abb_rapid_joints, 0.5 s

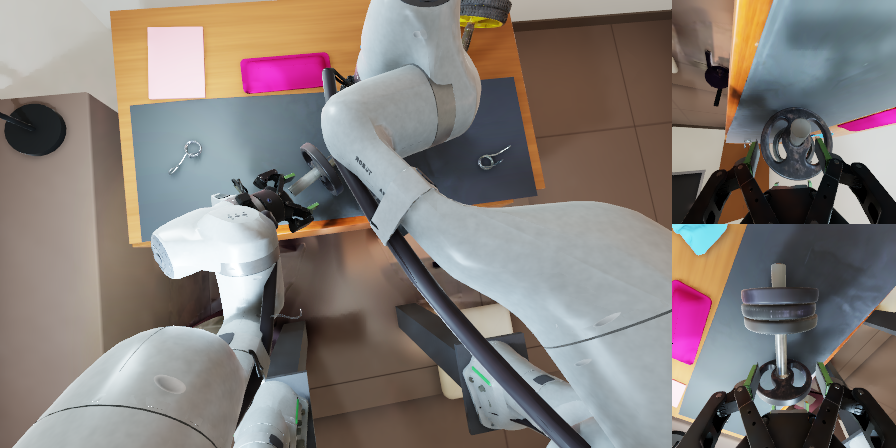R joints 53 38 -35 -87 23 117 71, 631 2 173, 1 -1 -100, -84 -55 0, 82. L joints -5 14 -4 -137 -94 148 -43, 533 150 93, 35 -59 -72, 87 50 0, 83. Camera 396 136 737, 7 -8 -99, -14 -99 7
T_ROB_R: MoveAbsJ [53.4,37.5,-35.0,-86.7,22.7,117.1,71.1], vmax, fine, tool0;
T_ROB_R: g_MoveTo 82.5;
T_ROB_L: MoveAbsJ [-4.7,13.8,-4.5,-137.1,-93.7,148.2,-42.7], vmax, fine, tool0;
T_ROB_L: g_MoveTo 83.3;

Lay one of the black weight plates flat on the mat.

T_ROB_R: MoveAbsJ [51.9,42.4,-32.6,-84.7,25.1,119.6,72.2], vmax, fine, tool0;
T_ROB_R: g_MoveTo 83.1;
T_ROB_L: MoveAbsJ [-4.9,19.9,-5.1,-131.4,-98.0,149.0,-40.4], vmax, fine, tool0;
T_ROB_L: g_MoveTo 82.6;
